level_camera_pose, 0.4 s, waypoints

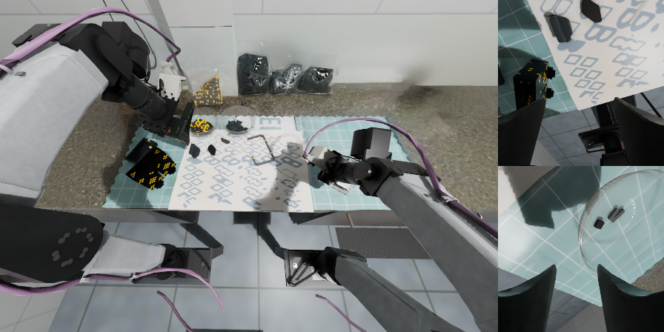R 310 479 195, 10 90 43, 52 -41 75, 51. L -225 356 279, 13 95 30, 93 -1 -36, 86. Camera 561, -1 89 45, 100 1 0
R577620299510590543552459575051 L444589320513595530593499464086

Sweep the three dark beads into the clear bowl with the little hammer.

R577606297512587548551453573051 L444589320512595530593499464087
